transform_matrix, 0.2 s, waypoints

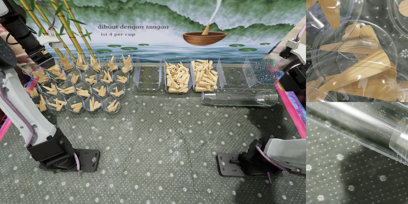R 211 -395 193, 23 11 -97, 44 -90 0, 19. L 377 491 117, 2 0 -100, -67 -74 -1, 75. Camera -81 4 552, 52 3 -85, 3 -100 -2
right matrix: 0.870 0.437 0.229 0.211 0.423 -0.899 0.110 -0.395 0.255 0.001 -0.967 0.193; gripper: 0.019
left matrix: 0.741 -0.671 0.020 0.377 -0.672 -0.741 0.000 0.491 0.015 -0.013 -1.000 0.117; gripper: 0.075

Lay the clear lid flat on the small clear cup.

right matrix: 0.867 0.440 0.232 0.210 0.428 -0.898 0.104 -0.395 0.254 0.009 -0.967 0.192; gripper: 0.020
left matrix: 0.741 -0.672 -0.002 0.378 -0.672 -0.741 0.001 0.492 -0.003 0.001 -1.000 0.111; gripper: 0.072
